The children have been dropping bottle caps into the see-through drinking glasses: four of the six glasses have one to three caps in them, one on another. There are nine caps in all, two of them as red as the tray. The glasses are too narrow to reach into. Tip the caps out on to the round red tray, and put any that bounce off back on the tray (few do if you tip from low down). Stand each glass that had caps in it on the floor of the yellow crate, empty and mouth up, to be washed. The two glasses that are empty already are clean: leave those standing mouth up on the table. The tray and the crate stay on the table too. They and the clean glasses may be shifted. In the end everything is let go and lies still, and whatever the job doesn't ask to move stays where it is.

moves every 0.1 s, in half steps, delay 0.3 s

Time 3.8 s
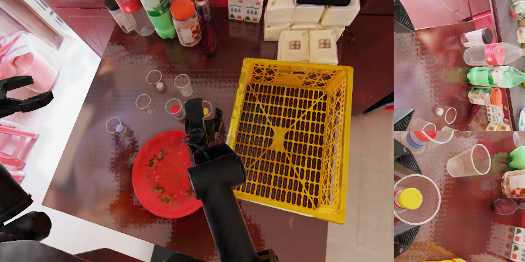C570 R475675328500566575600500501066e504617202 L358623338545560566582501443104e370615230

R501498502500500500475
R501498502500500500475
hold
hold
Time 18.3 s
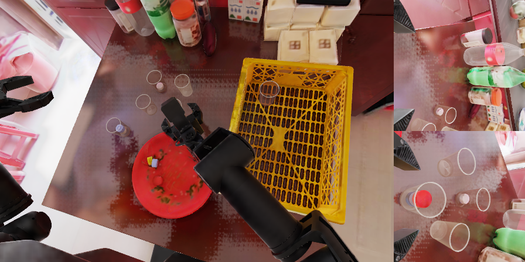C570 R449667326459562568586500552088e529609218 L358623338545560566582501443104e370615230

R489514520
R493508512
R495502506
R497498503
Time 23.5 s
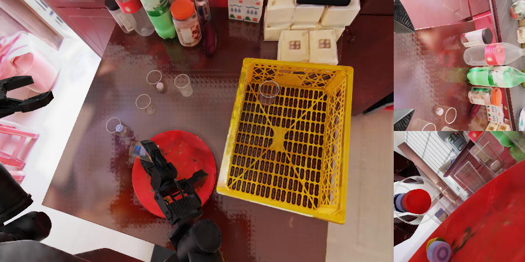C570 R423658293436524573455565439050e500610174 L358623338545560566582501443104e370615230

R511482501472512533490e506496492
R509484502475510530490e520498498
R506492498484504517490
R502490499491504511490
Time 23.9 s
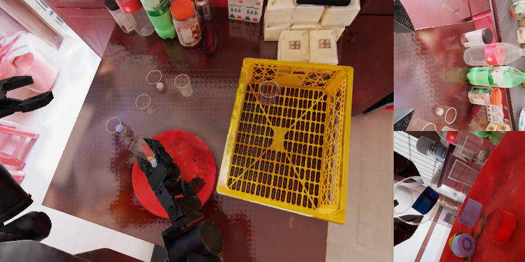C570 R425654293436524573436535432050e500609172 L358623338545560566582501443104e370615230

R502496499495502506490
Re516502506
Re519502507
hold
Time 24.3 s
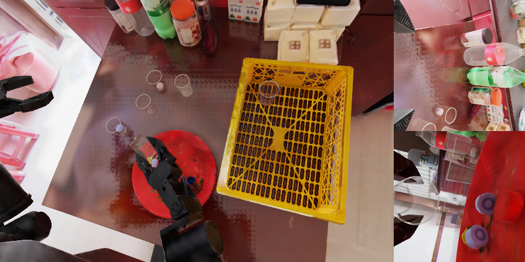C570 R426653293436524573429520432050e502609171 L358623338545560566582501443104e370615230

hold
hold
hold
hold
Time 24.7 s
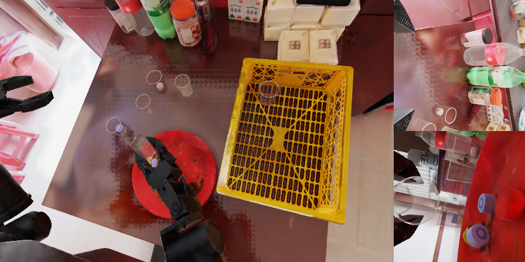C570 R426652293436524573429519432050e503609172 L358623338545560566582501443104e370615230

hold
hold
hold
hold
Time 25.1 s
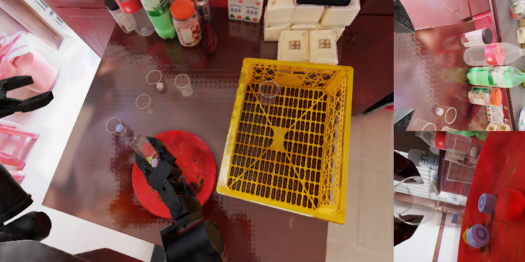C570 R426652293436524573429519432050e504609172 L358623338545560566582501443104e370615230

hold
hold
hold
hold
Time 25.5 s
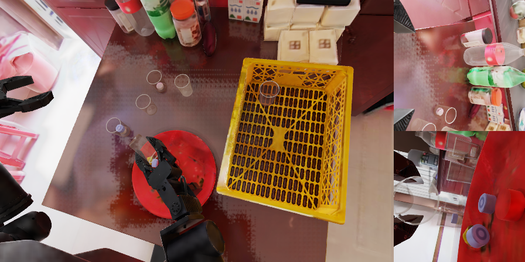C570 R426652293436524573429519432050e504609172 L358623338545560566582501443104e370615230

R507480523505498494490
R512460547511496486490
R520434563519496480490
R525424565522494477490e540516551
R540418551523496470490e552508543
R553420539523498464490
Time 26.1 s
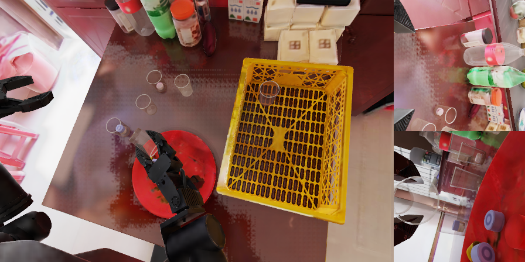C570 R427649297436525573431525432050e504610174 L358623338545560566582501443104e370615230

R569438522526500459490
R586458515528504452490
R601488510525504443490
R605500511524502439490
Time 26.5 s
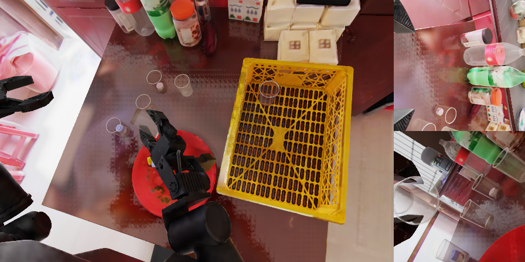C570 R438632308442527576443553437050e514612182 L358623338545560566582501443104e370615230

R612510511521500436490
R616510512518498434490
R617510514516498435490e558468498
R618510513514498433490e551468496
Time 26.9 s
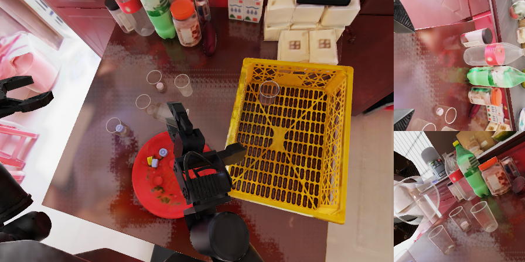C570 R459630311456534583471582451050e527607182 L358623338545560566582501443104e370615230

R617514509508496433490
R619516509506496434490
R618514513504494434490
R616518512499492434490
